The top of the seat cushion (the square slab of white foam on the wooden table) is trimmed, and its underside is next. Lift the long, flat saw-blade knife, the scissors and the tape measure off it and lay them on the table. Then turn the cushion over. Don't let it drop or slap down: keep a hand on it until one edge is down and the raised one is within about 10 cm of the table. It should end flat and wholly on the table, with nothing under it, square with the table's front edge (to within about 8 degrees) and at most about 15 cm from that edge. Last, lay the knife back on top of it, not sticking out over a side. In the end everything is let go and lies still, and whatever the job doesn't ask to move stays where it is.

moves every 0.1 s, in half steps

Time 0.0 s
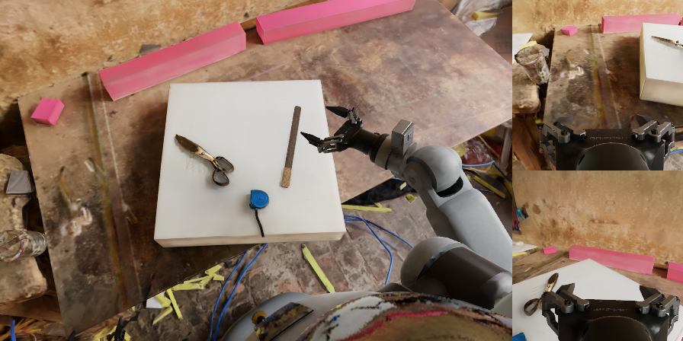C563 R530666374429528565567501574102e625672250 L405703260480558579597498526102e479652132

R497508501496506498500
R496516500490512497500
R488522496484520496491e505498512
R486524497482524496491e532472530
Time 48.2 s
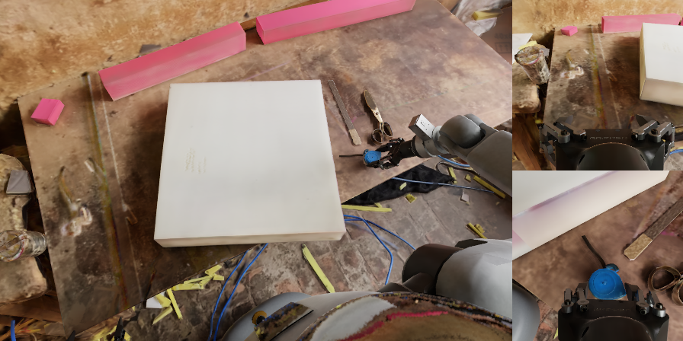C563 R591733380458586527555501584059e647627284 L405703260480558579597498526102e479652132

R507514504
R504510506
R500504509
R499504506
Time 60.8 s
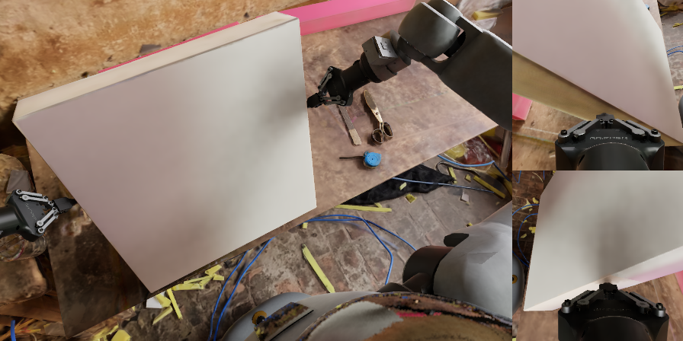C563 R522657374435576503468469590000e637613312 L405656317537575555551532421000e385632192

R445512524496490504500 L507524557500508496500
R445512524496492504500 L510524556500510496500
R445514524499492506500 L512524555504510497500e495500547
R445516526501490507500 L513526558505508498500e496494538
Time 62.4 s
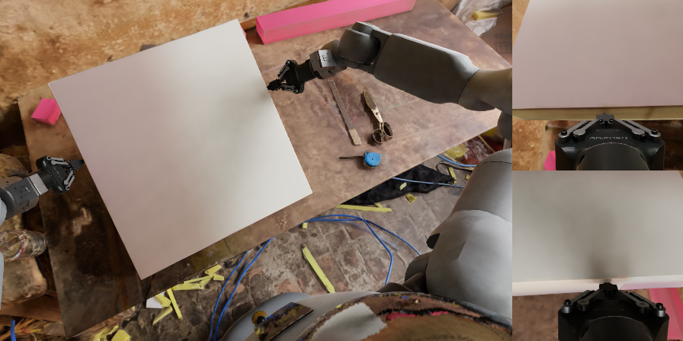C563 R502686413428567518472448581000e615612336 L384686356518566573537564433000e387644212

R451550500504492506500 L539550542509510500500
R452550498501490507500 L539552542508510497500
R453550496499490506500 L538552539506510496500
R453552495497492505500 L539552538504510496500
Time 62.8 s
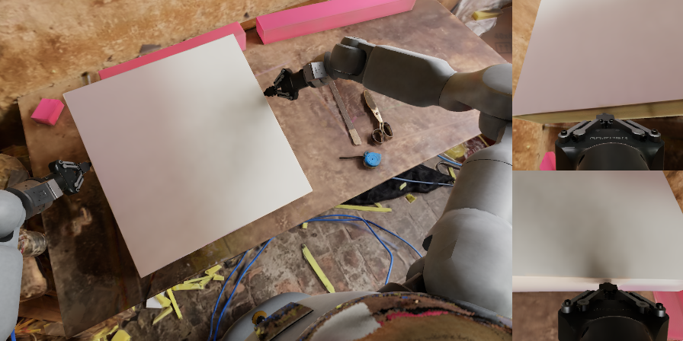C563 R500699418427566519472446579000e609616340 L382699361517565574535566433000e389649216

R453552492497492505500 L540552536503508495500
R454554490497492505500 L541552534505508494500
R457528483497492505500 L545526527505510494500e518528522
R459524479497492505500 L546522525504508496500e516526521
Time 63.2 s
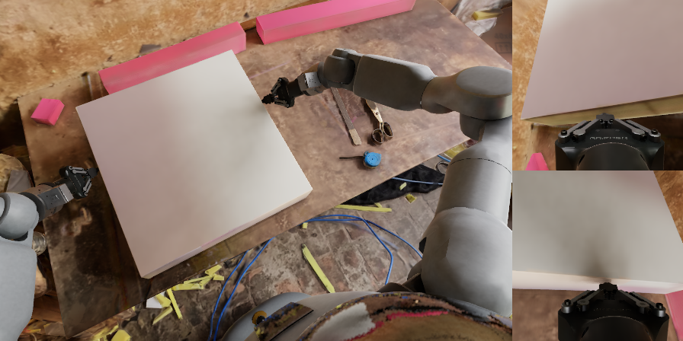C563 R499710420428567518471447579000e603620343 L381710363517566573535565433000e391653219

R457522483499492506500 L543518530507508495500
R458526481499494506500 L544524529507508495500
R460512478497492505500 L546510523504508496500
R461508476497492505500e477502511 L546504523504508496500
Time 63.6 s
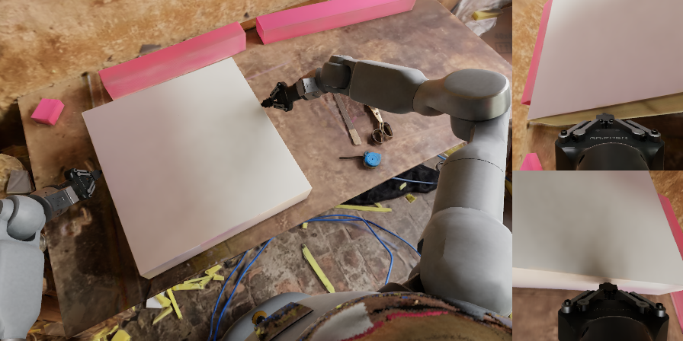C563 R498716421428567518471447580000e600622344 L381717364517566573535565433000e393655221

R457506478498492508500 L546502525507508495500
R458506477498492508500 L546502525507508495500
R460504478497492505500 L546500523506508496500
R460502478497492505500 L546496523506508496500
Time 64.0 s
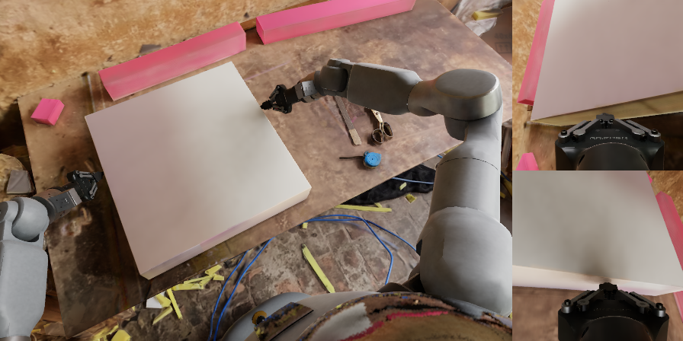C563 R498719421428567518471447579000e598623345 L380720364517566573535565433000e394656222

R460500478496492507500 L546496523507508495500
R461500476498494508500 L548496524507510495500
R461500476499494506500 L548496524505510494500
R461498476497492505500 L546494523504508496500
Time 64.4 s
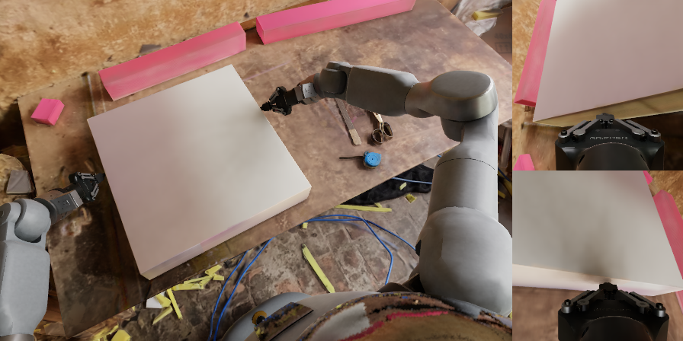C563 R498722422427566518471446579000e597624346 L380722364518566573535565433000e394657223

R459492475497492505500 L546488523506508496500
R459492475497494505500 L546486523506508496500
R460492473497494505500 L547486522504508496500
R460490473497494505500 L547486522504508496500
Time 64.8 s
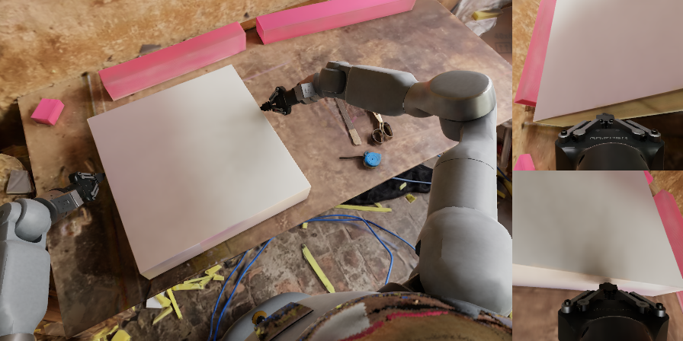C563 R498722422428566518471447579000e596624346 L380723365518566573535566433000e394657223

R460490473497492505500 L547486522504508496500
R460490473499492506500 L547486522505508494500
R462490474499492506500 L547486522505508494500
R462490474497492505500 L547486522504508496500
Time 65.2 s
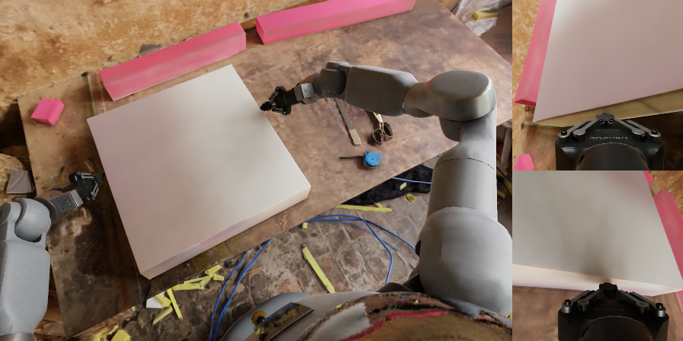C563 R498722422428566519471446579000e596624346 L380723365518566573535565433000e394657223

R462490472497492505500 L547486522506508496500
R462490472497492505500 L547486522506508496500
R473494478496492507500 L535488515506508496500
R486498484496492507500 L525492508504508496500
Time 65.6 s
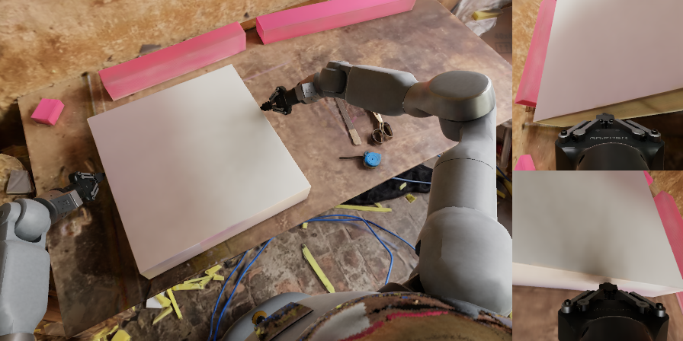C563 R498722422427566517471446579000e596624346 L380722365519565574534566433000e394657223

R499498493497494505500 L508492502504506496500
R513500502 L494494495504504496500
R521498506494512504500 L487494494
R530498513489528504500 L481492493
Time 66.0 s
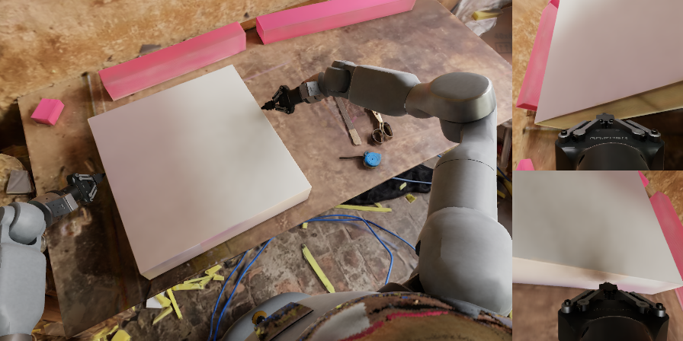C563 R501721423426564519476448582000e598625345 L380722364522563574534567433000e394657223

R539496506487534503514 L478492491
R542494501487534504506 L477490488
R551490496487532504505 L482490487500500500514
R560490496487530504500 L484488487500500500506
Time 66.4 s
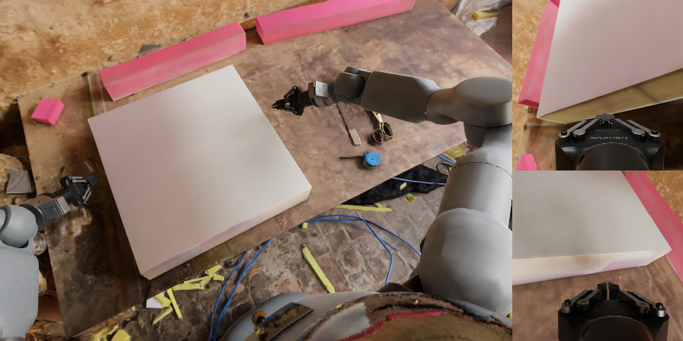C563 R511720424430565530498456590004e608623340 L377721361522563574534566433004e393655221

R562490497488530505500 L486482484500500500507
R562490497489530504500 L486478479
R558492496487530503500 L491476478502500501509
R553490497487532504500 L496478476500500500507
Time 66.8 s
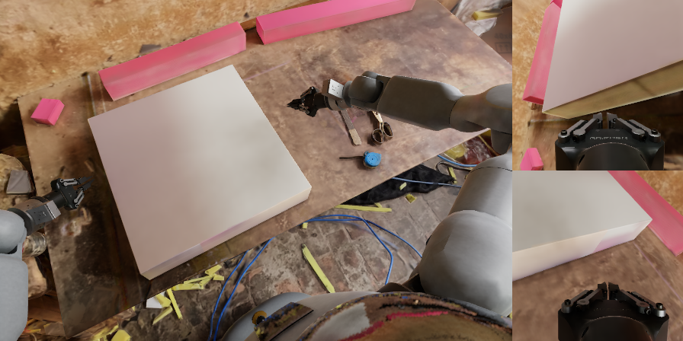C563 R524719425437567540520464591004e617620334 L374717357522563574534566433010e392654217

R551490496487534504505 L501478476500500500510
R551490496487534504505 L499476475500500500506
R551490496487532504505 L502478474500500500508
R553492497488532505500 L503478477500500500506
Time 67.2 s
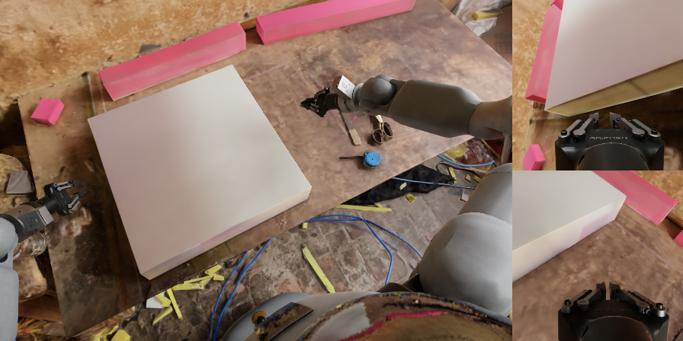C563 R535717425446569548543473586008e623619328 L373713352522564574534566433020e390651212

R554494496489534504500 L504476478501500498509
R553498493487534503500 L504476475501500498506
R551500492487532504508 L502478474500500500509
R552500495487532504508 L504478475502502501507e501498471
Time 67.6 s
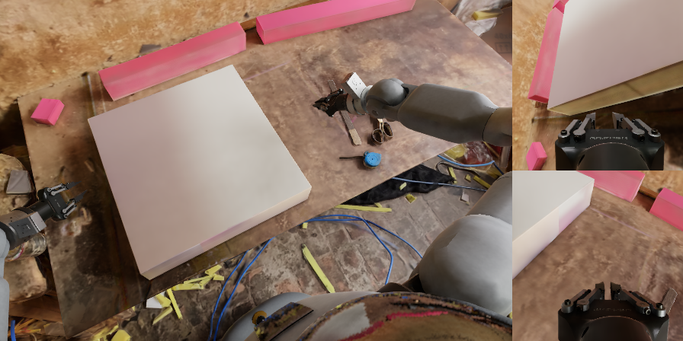C563 R547717425457572554564482575013e628617323 L373709347522563574534566433030e389649206

R555504494487532504512 L505476476502502501510e501498471
R553504493487532504508 L504478475500500500507
R555506492487532503511 L503474477500500500510
R555504494487534503508 L505476476500500500507
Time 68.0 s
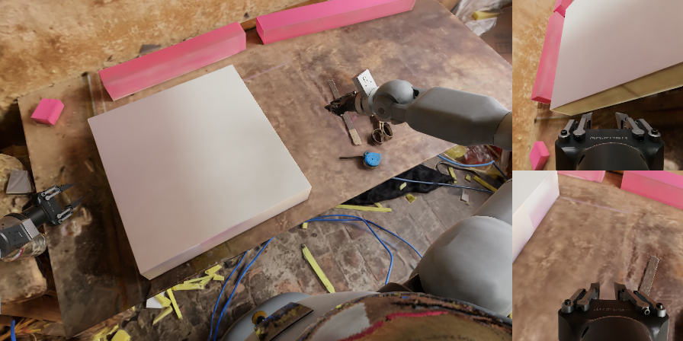C563 R559718424469577556581490558025e631616320 L374704342522563574534566433041e389648201

R553506493487534503511 L504476475500500500510
R553506493487532504507 L504478475500500500507
R550506494487530503510 L503480477500500500510
R544504497490526502507 L504482482500500500507
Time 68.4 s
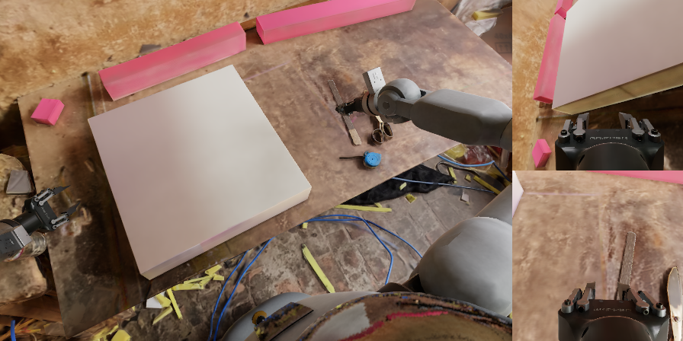C563 R569719423480581555592496539037e633616318 L374700338522563574534566433052e388645196

R532502498492520503505 L504484487500500500505
R521500499495512502500 L504490491
R518500500497510501507 L502494492500502500506
R518500500497510501507 L502494492500500500506
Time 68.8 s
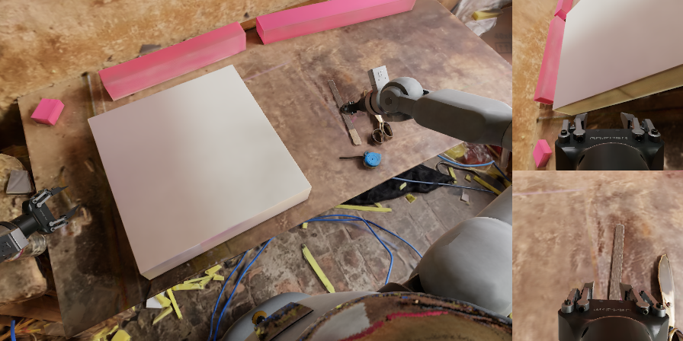C563 R573720422484583554595499530043e633616317 L374699336522564574534566433057e388643194

R518500500497510501505 L500492491500500500505
R515500501497510501500 L501492494
R515500501497508501500 L501492494
R513500500497508501500 L501492494
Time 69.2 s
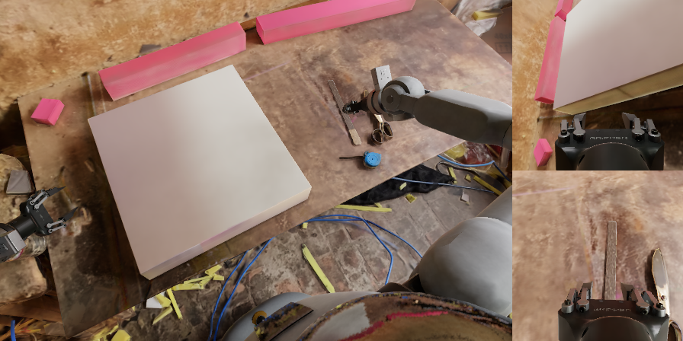C563 R576720422487584553597500524046e633616317 L374697335522564574534566433060e388642192

R515500501497508501500 L501494494
R512500499497506501500 L503496495
R509500500 L503496495
L503496499
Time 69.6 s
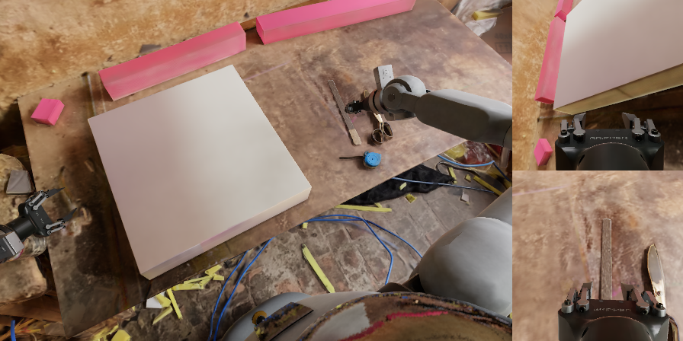C563 R578720422489584552598500521046e633616317 L374697334522564574533566433061e388642191

hold
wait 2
R501510507
R500520513
R499538520
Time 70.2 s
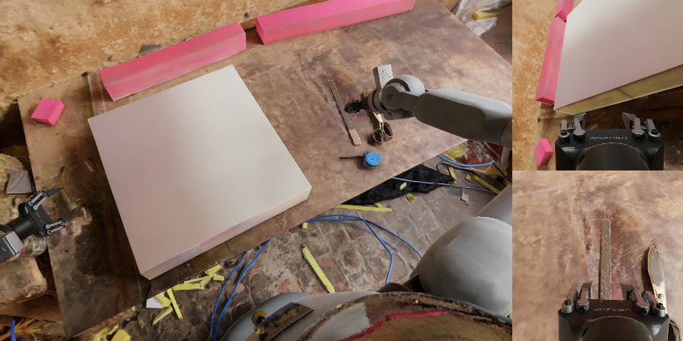C563 R578723424488584553598501521046e632616319 L374696334522564574533566433061e388642191

R499548524
R501552525
R502544523
R503534517
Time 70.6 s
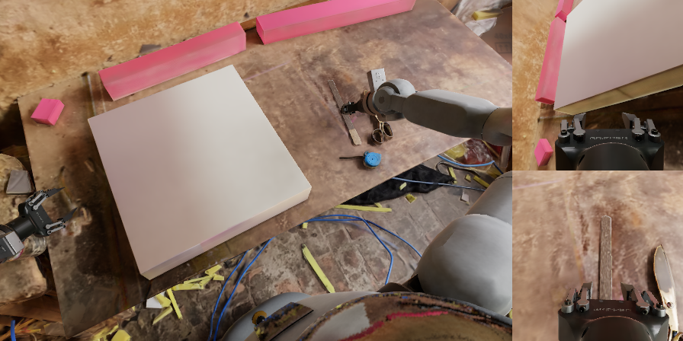C563 R578731429488584552598501521046e627619324 L374696334522564574533566433061e388642191

R500528513
R499524511
R497522510
R498518508
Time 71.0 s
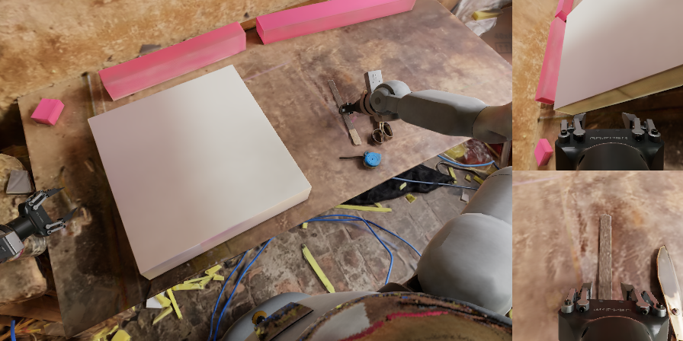C563 R577735432489584552598500521046e624620327 L374696334522564574533566433061e388642191

R499516506
R499516506
R498514504
R499510502
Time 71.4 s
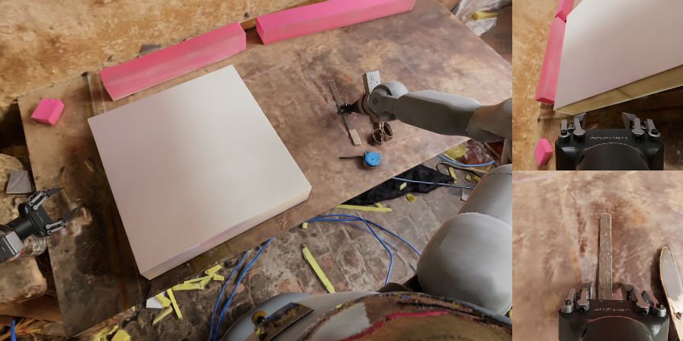C563 R577737433489584552598500521046e622622329 L374696334522564574533566433061e388642191

R499510502
R499508502500498500460
R499508497498498499460
R503508495498498499465
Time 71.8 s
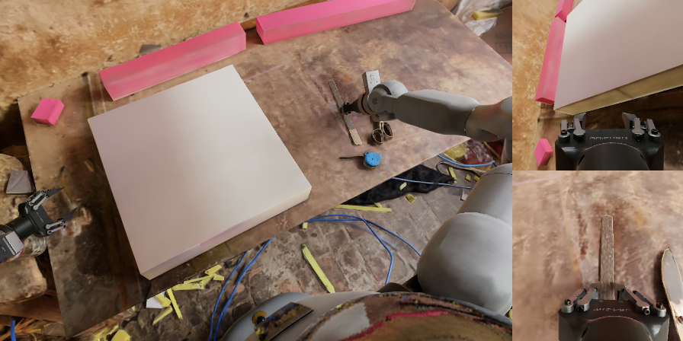C563 R577737434488584553598501521022e622622329 L374696334522564574533566433061e388642191

R503508495498500499479
R503508495498500499479
R503508495498500499479
R503508495
R502508492
R501506494
R501506494
R503506495
R503506495
R501506494
R501506494
R497482492
R492458489
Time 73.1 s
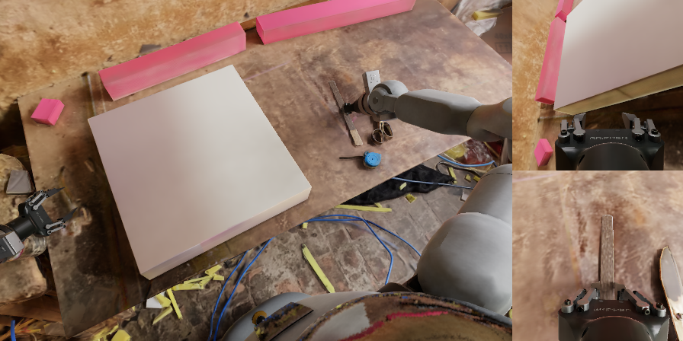C563 R578735432489585551598500521022e623621328 L374696334522564574533566433061e388642191

R460440487500494500490
R430432483503490504490
R419444479503488504490
R429456480502490501490
